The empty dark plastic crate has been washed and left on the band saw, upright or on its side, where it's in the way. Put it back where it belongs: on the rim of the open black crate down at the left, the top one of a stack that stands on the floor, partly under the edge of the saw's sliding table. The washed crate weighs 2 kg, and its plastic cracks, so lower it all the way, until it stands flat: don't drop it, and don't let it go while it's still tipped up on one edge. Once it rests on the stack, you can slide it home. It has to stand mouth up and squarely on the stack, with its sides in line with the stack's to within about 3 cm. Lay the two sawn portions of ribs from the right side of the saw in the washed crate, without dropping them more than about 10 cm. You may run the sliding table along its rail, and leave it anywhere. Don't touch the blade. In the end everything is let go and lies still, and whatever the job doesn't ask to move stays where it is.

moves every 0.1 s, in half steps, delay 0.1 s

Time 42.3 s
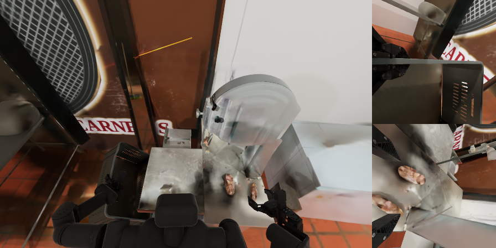C547 R597731331469558575593503536108e583737227 L346796380439544566564576508010e363709281

L472524491496498489490
L472524491496496489490
L474526488496496489490
L473528486494498489490e497486505
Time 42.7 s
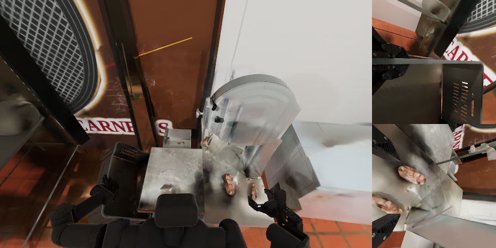C547 R597731331469558575593503536108e583737227 L341798380441548565569572509010e362707281

L473528484494498487490e497486505
L483524487494498491490
L487530484494496491490
L485538484494496487490
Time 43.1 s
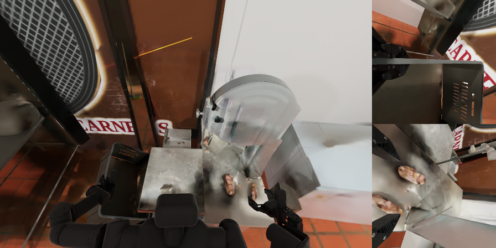C547 R597731331469558575593503536108e583737227 L337800380443551564572568510010e362705281

L481544483491496483490
L485546482491496483490
L489548482491496483490
L497542484493498485490
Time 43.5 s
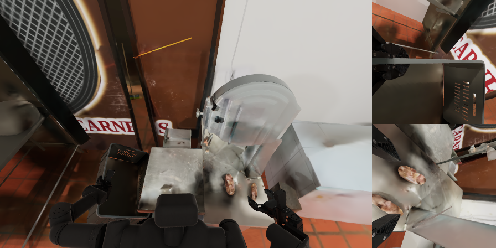C547 R597731331469558575593503536108e583737227 L331804379445557562577563511011e362706281

L507544484493498483490
L518552485493498481490
L524558484490498479490
L526560485490498479490
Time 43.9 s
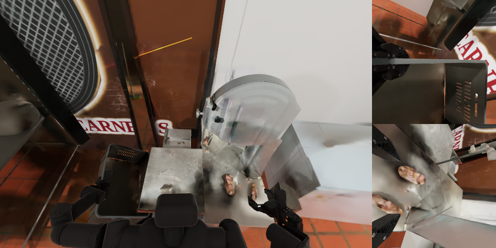C547 R597731331469558575593503536108e583737227 L330807379448561560581557512011e362707282

L522552488493498481490
L526550487493500481490
L534550488493502483490
L539548489493502483490
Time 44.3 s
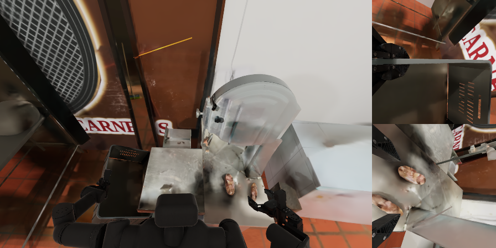C547 R597731331469558575593503536108e583737227 L333813380454567558586550511011e363709283

L541550489493502483490
L541548489495502483490
L539546489495502485490
L539546489493502485490
